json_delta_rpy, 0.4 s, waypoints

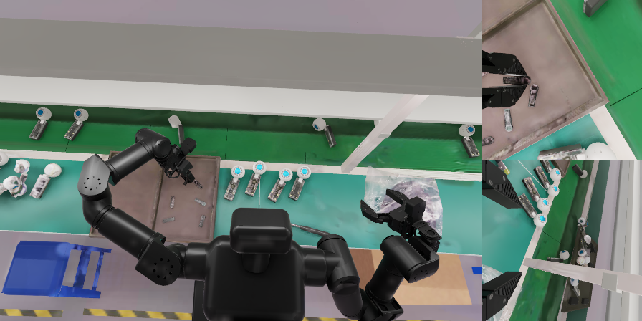R 265 -445 270, 73 34 -59, 40 -91 -2, 108. L 377 288 62, -4 -4 -100, -54 -84 6, 18. Camera -33 44 1276, 39 0 -92, 3 -100 1

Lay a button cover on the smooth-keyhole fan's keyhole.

{"left": {"position": {"x": -16.3, "y": -156.7, "z": 25.6}, "rotation": {"roll": -8.0, "pitch": 4.6, "yaw": 2.3}, "grip": 0.04}}
